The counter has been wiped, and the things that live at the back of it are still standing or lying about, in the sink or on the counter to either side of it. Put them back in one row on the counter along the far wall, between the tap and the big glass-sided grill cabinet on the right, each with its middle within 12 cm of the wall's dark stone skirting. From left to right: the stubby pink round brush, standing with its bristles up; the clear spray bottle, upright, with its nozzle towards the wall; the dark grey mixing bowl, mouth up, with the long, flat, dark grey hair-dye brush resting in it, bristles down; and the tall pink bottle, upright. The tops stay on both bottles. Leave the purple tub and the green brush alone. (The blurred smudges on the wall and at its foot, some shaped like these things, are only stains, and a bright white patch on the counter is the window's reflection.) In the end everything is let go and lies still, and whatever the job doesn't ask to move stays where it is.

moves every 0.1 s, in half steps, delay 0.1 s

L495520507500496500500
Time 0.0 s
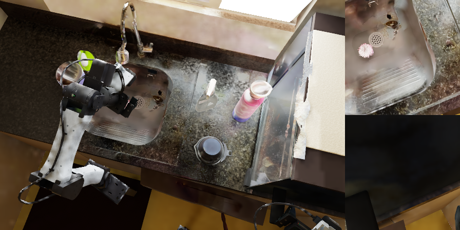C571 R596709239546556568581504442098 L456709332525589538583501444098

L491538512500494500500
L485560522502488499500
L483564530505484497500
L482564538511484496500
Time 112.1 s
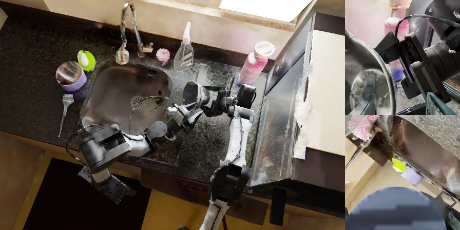C571 R527751353425541552480562424079 L523738335578495562561486422042

L516506521
L513506520
L512506518
L513504520
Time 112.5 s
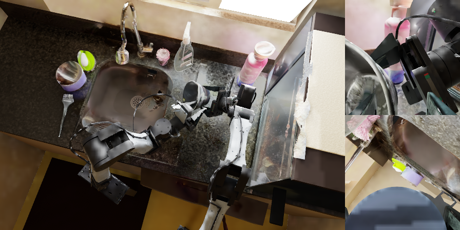C571 R527751353425541552480562424079 L525738337578495562561486422042

L515502519
L512502516
L507504512
L503506510
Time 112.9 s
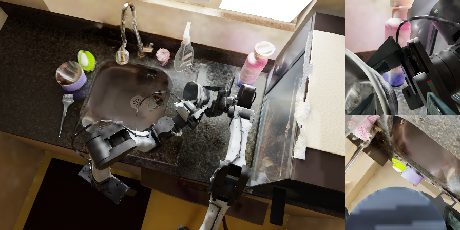C571 R527751353425541552480562424079 L528738339578495562561486422042

L502506508
L502504508
L502502508
L503502505
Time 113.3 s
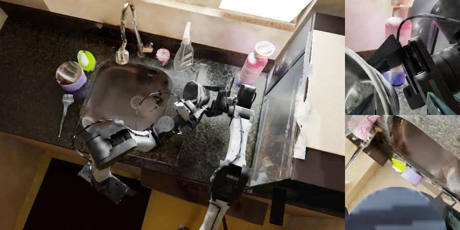C571 R527751353425541552480562424079 L528738340578496563562486423042

hold
hold
hold
hold
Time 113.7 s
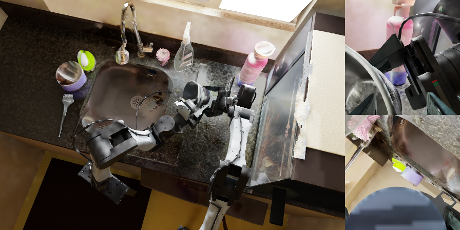C571 R527751353425541552480562424079 L528738340578496563562486423042

hold
L500498500503500501460
L500500500503500501460
L501500497501500502481
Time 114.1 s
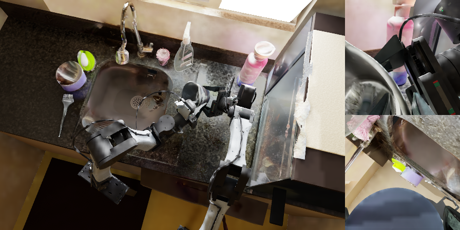C571 R527751353426541553480562424078 L528738341577496564563487423014

R495496498 L503500494500502500491
R493496499 L502498495500502500491
R493496499 L503498496500502500491
R495496498501498502508 L503498496
R495496498 L503500496
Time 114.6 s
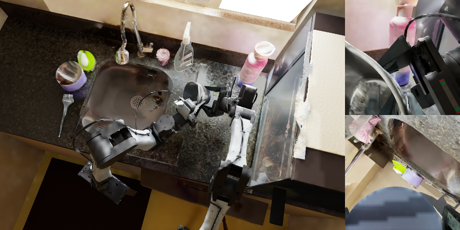C571 R528751353426541553480562424077 L527738341577496564563487423009

R495496498 L503500496
R495496498 L503498496
R495496498 L503500496
R495496498 L503500496
R496496500 L503500496
R495496498 L503500496
R496496500 L503500496
R496498500 L503500496
R496496500
R496498500
R496498500
R496498500
R496498500
R496498500
R497498499
R497498499
R497498499
R497498499
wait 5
R497498499501500502522
R497500499501500502522
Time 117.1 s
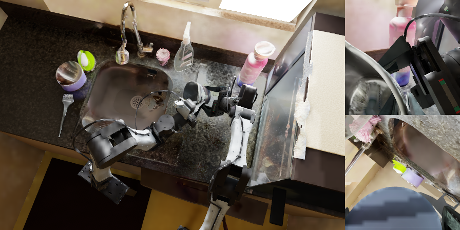C571 R528751353426541553480562424081 L528738341577496564563488423009

R500504500499502498512
R513506502498504497500 L491498509
R515506503499506494500 L491496509
R515506503499506494500 L491496509
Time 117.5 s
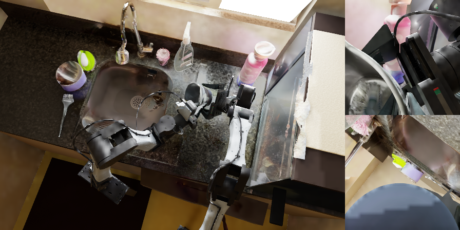C571 R525750352423538551480562424097 L529739340579497562561488422009

R523500496499506494500 L491496509
R533496489499506494500 L491496509
R553484472501504493500 L491496509
R571474458504502491500 L493498508
R568478462502504492500 L496498505
R561476457510498481500 L494496506
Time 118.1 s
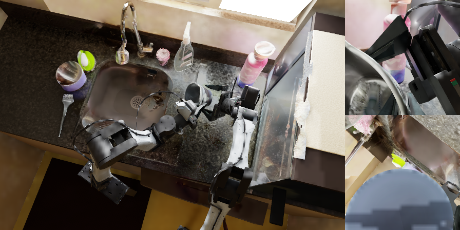C571 R530747349424539552481564425097 L529739340579497562561487422009

R544480452513492470500 L496494505
R528486452516486459500 L496494505
R523492455517484452500 L496494505
R521500456516484447500 L500498512505500504491
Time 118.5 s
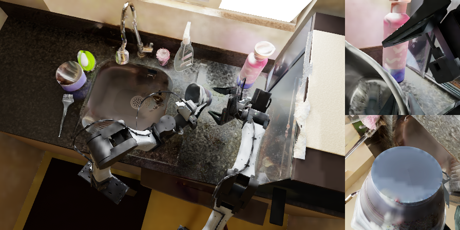C571 R535741343427543553492572431097 L529739340579498562561487422009

R524508457515484446500 L505502518506502510491
R524512452514484444500 L517512534506508524491
R525520447513484445500 L531520542509516536491
R528524443511484446500 L540532546509522545491
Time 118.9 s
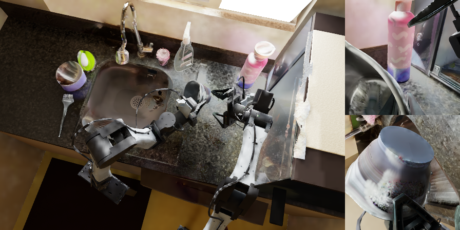C571 R536735338433552554516580442097 L529739344578500562562491422009

R530526442511484446500 L542550546506528552491
R534524442513484445500 L543570540504530557492
R537522440513486445500 L542584538502532561491
R540520441512486443500 L537592534501532564492
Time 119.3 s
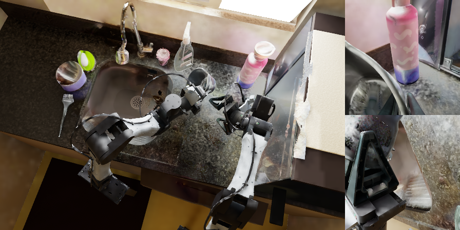C571 R536733329441561554539579453097 L534739354582512556555507417009

R543518442513486442500 L535592533501530564491
R545516441513484442500 L530588534500530562492
R546518440513484442500 L528588534500530562492
R547516441513484442500 L527588535500530562491
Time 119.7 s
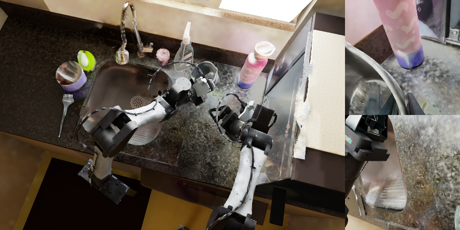C571 R538730320452567556561572466097 L539745362583531547541523412009

R546516440512484443500 L525588536500530562492
R546514440512484443500 L525586536500530562492
R548514439512482443500 L524584535500530562492
R547514437510482444500 L521586534500528562492
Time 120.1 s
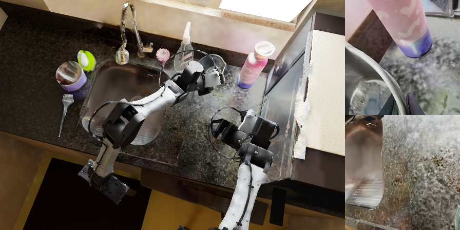C571 R541727310464571560579558480097 L545750372577549540524535410009

R547514437510482444500 L518590531498528563492
R546514435510482444500 L507612521494524558492
R544514436509482447500 L495630512489520554492
R539518455504488459500 L482622492486514545492
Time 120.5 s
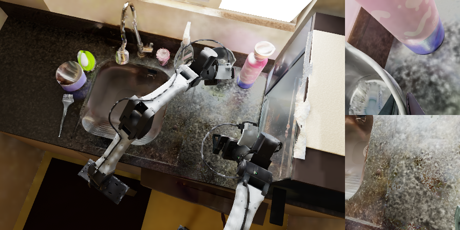C571 R543725301473572564591541492097 L552753381571561535507543410009

R538518461504488461500 L478608485485508534492
R536522462500490463500 L477582483488506523492
R537522459499492466500 L487558489492504514492
R534520470497496474500 L493544495496502509492
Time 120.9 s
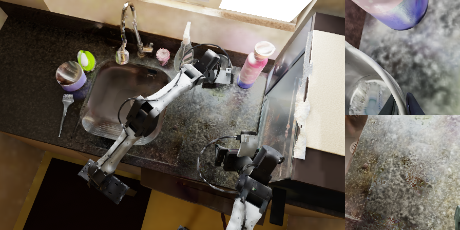C571 R546722292482570569598521504097 L551766380562573529496539408009

R532520475496496477500 L494544497495502507492
R531526478493498479500 L494544497495502507492
R530530476492498482500 L494542494495502507492
R528528477492500482500 L494542494495502507492
